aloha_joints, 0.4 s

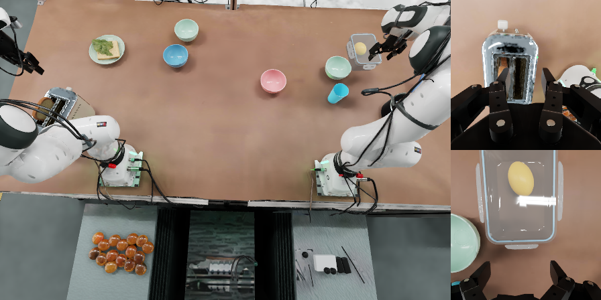R joints -13 16 -8 -119 2 134 -26, 542 -737 138, -1 -1 -100, 8 -100 1, 88. L joints 13 -37 24 -138 11 97 40, 251 760 354, -6 -11 -99, -18 -98 12, 44. Camera -260 12 1116, 28 0 -96, 4 -100 1
[0.229, -0.649, 0.423, -2.416, 0.189, 1.700, 0.691, 0.50, -0.231, 0.280, -0.147, -2.074, 0.034, 2.343, -0.462, 1.00]

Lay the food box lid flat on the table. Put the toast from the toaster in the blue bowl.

[0.324, -0.721, 0.630, -2.542, 0.347, 1.797, 0.943, 0.49, -0.245, 0.308, -0.139, -2.087, 0.066, 2.391, -0.499, 1.00]
